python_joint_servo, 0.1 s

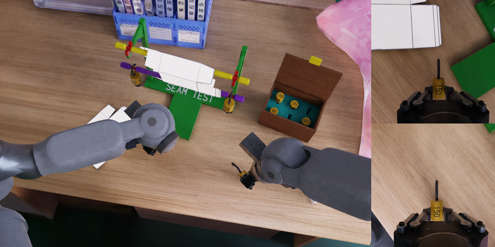R joints 39 58 -104 106 107 -42 11, 431 -104 32, 12 16 -98, 82 -57 1, 23. L joints 7 -45 45 -104 -149 -26 -84, 474 151 36, 21 5 -98, 81 -56 15, 23. Camera 92 -6 1163, 38 8 -92, 21 -98 0
right.servo_j([0.683, 1.006, -1.811, 1.849, 1.869, -0.725, 0.193])
right.gripper.move(0.023)
left.servo_j([0.126, -0.792, 0.794, -1.816, -2.605, -0.462, -1.471])
left.gripper.move(0.023)

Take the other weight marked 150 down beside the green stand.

right.servo_j([0.741, 1.081, -1.886, 1.818, 1.886, -0.710, 0.131])
right.gripper.move(0.013)
left.servo_j([0.114, -0.793, 0.806, -1.804, -2.643, -0.516, -1.460])
left.gripper.move(0.012)
